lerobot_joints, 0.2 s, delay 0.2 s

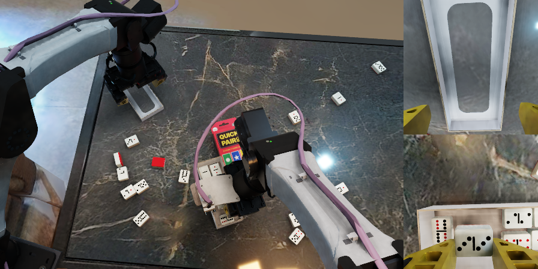R joints 31 104 66 -53 -22 -93, 232 -96 50, -21 32 -92, 83 55 0, 29. L joints -18 135 113 -70 0 -67, 430 168 43, -1 0 -100, 76 -65 -1, 74. Camera 96 -82 729, 36 10 -93, 28 -96 0
{"right_j1.pos": 31.2, "right_j2.pos": 104.3, "right_j3.pos": 66.0, "right_j4.pos": -52.9, "right_j5.pos": -22.5, "right_j6.pos": -92.5, "right_grip.pos": 30, "left_j1.pos": -18.0, "left_j2.pos": 134.7, "left_j3.pos": 113.4, "left_j4.pos": -69.5, "left_j5.pos": 0.2, "left_j6.pos": -67.5, "left_grip.pos": 79}

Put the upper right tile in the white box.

{"right_j1.pos": 32.8, "right_j2.pos": 106.7, "right_j3.pos": 64.2, "right_j4.pos": -48.0, "right_j5.pos": -22.6, "right_j6.pos": -91.4, "right_grip.pos": 26, "left_j1.pos": -17.7, "left_j2.pos": 135.8, "left_j3.pos": 109.3, "left_j4.pos": -64.0, "left_j5.pos": 0.2, "left_j6.pos": -67.7, "left_grip.pos": 79}
